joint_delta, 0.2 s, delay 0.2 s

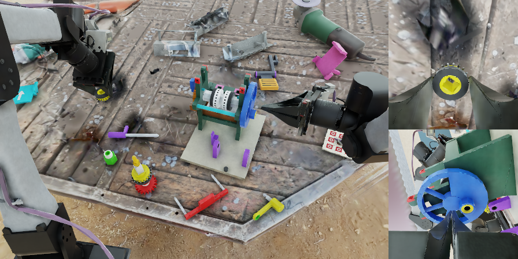R joints 11 118 39 68 -56 101, 350 -65 103, 38 92 -11, -37 4 -93, 0. L joints 12 114 82 -34 6 12, 428 380 48, 42 -2 -91, -3 -100 1, 46. Camera -82 1 558, 61 15 -78, 15 -99 -8

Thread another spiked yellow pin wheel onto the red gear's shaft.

L459339471323573736455
